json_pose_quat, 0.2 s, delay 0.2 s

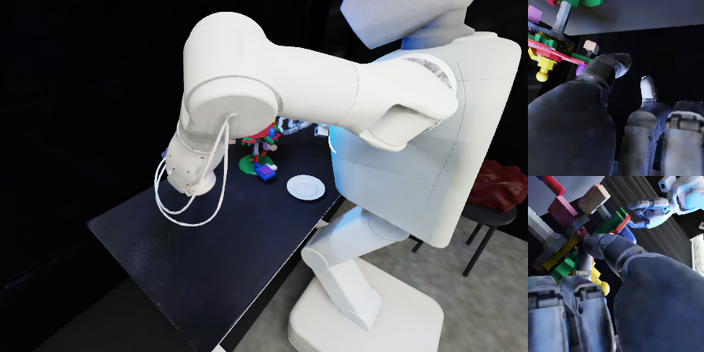R 414 -43 171, 19 84 -51, -98 21 -3, 0, tips -39 -91 193, -39 -95 193, -26 -75 100, -5 -78 93, 13 -85 83. L 504 297 183, 34 -55 -77, 94 23 25, 21, tips -42 80 195, -41 109 195, -25 77 99, -4 79 94, 15 84 84. Camera -80 660 622, 51 -60 -62, -77 -64 0
{"right": {"position": [0.414, -0.043, 0.171], "rotation": [0.391, -0.554, 0.671, 0.301], "gripper": 0.000, "thumb": [-0.039, -0.091, 0.193], "index": [-0.039, -0.095, 0.193], "middle": [-0.026, -0.075, 0.100], "ring": [-0.005, -0.078, 0.093], "little": [0.013, -0.085, 0.083]}, "left": {"position": [0.504, 0.297, 0.183], "rotation": [0.326, 0.610, 0.714, -0.104], "gripper": 0.021, "thumb": [-0.042, 0.080, 0.195], "index": [-0.041, 0.109, 0.195], "middle": [-0.025, 0.077, 0.099], "ring": [-0.004, 0.079, 0.094], "little": [0.015, 0.084, 0.084]}}

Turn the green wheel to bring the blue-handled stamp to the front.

{"right": {"position": [0.427, -0.057, 0.169], "rotation": [0.375, -0.582, 0.646, 0.322], "middle": [-0.026, -0.076, 0.100]}, "left": {"rotation": [0.326, 0.610, 0.715, -0.104], "gripper": 0.024, "thumb": [-0.042, 0.081, 0.194]}}
